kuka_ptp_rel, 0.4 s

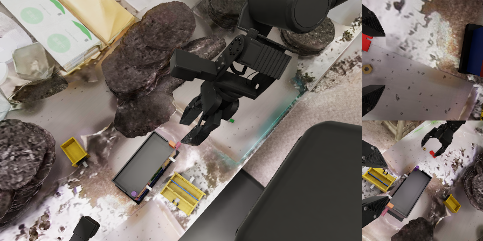R joints -104 -70 105 -140 -129 43 -27, 291 -66 350, 13 53 -84, 70 -65 -30, 49. L joints -44 72 -85 -109 20 38 -36, 280 319 49, -5 -22 -97, -97 -24 10, 82. Camera 178 68 946, 22 -23 -95, -72 -69 0

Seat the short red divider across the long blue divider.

R: GRIP(50.2)
L: PTP_REL {A1 -0.25, A2 -1.81, A3 -1.57, A4 3.11, A5 -13.54, A6 -3.64, A7 -5.01}
L: GRIP(81.9)
